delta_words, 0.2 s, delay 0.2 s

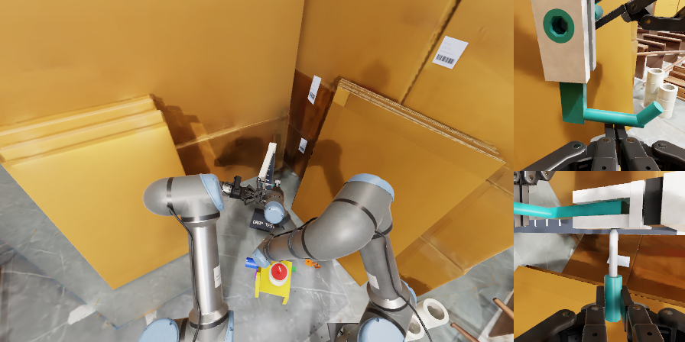R 118 853 723, 13 49 86, 9 -87 48, 15. L 37 945 717, 96 25 -8, -9 0 -100, 3. Camera 1576, 1 72 70, 100 -2 0

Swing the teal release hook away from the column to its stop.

R left 9 away 3 tipaway 0 close 15 L right 0 tipaway 0 open 1
